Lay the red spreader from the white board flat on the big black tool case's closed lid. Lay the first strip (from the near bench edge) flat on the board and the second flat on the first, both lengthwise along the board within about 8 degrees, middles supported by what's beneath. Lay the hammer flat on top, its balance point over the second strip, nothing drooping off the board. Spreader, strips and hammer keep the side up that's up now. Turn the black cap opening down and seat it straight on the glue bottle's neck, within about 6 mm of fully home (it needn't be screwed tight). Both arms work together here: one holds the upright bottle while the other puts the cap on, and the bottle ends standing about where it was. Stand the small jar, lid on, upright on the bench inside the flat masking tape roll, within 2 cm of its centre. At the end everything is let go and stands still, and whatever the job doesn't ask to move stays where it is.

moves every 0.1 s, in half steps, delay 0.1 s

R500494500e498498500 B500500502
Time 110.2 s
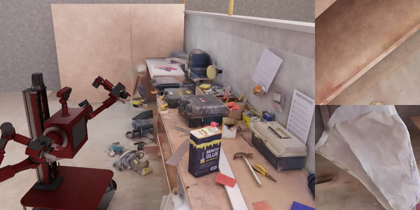C520 R364694599594533488487500401092e283705540 L436696838577562489457539419092e406698900 E500512

R500476500504500499500e494490503 L499498496
R501456496508500499500e491482505 L499498496
R505434489510502497500e487472508
R509416481510504497500e486460512
R516404471512504498500e486452514
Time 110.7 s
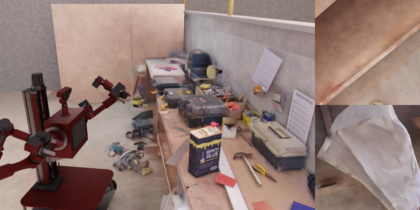C520 R365684596594533489486505401092e282701541 L436696838577562489457539419092e405698901 E500512

R525392460514508498500e488442516
R535384445514512498500e493432519
R547380429514516498500e499428520
R556380411512520498500e507422521
R564386396510522501500e515420522
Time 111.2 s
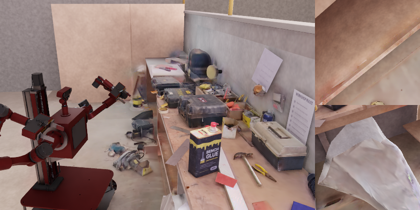C520 R374654581593533482476517404092e280685546 L436696838577562489457539419092e405698901 E500512

R571396383508526501500e524418525
R573408373506528501500e534418526
R574420364503530506500e546418526
R574436363501532508500e556420526
R570450363499532508500e562428526
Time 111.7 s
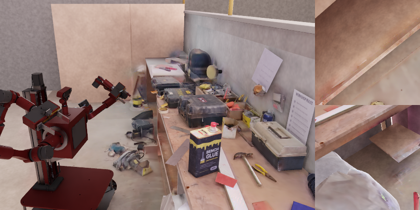C520 R392629546584537461452521415092e289664552 L436696838577562489457539419092e405698901 E500512

R560462366495532511500e568436525
R553476371496532513500e572442524
R547484384494530513500e572450524
R536490398492526513500e570460523
R528496413494524513500e563468519
